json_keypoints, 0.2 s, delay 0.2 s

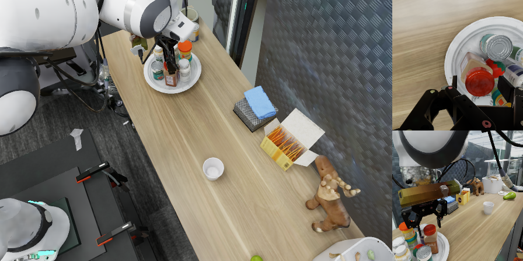R 561 306 102, 0 -1 -100, 26 97 -1, 66. Camera 376 -274 813, 19 40 -90, 90 -44 0
{"arm": {"points": [561.1, 306.3, 222.0, 549.8, 264.0, 102.3, 572.0, 347.2, 101.8]}}

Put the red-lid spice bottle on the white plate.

{"arm": {"points": [563.4, 308.0, 238.0, 551.8, 264.7, 118.2, 574.5, 350.3, 117.7]}}
